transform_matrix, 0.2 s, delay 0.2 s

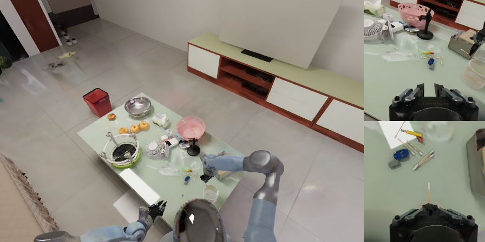R 505 -136 113, 6 3 -100, 37 -93 0, 1. L 361 144 174, 70 -42 -58, -38 -90 19, 22. Camera -103 45 1387, 69 -3 -73, -5 -100 -1
right matrix: 0.926 0.373 0.055 0.505 0.372 -0.928 0.027 -0.136 0.061 -0.004 -0.998 0.113; gripper: 0.001
left matrix: 0.603 -0.381 0.701 0.361 -0.084 -0.904 -0.420 0.144 0.793 0.194 -0.577 0.174; gripper: 0.022

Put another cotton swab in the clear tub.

right matrix: 0.927 0.375 -0.003 0.441 0.375 -0.927 0.003 -0.174 -0.001 -0.003 -1.000 0.111; gripper: 0.000
left matrix: 0.603 -0.380 0.701 0.361 -0.084 -0.904 -0.418 0.144 0.793 0.193 -0.577 0.174
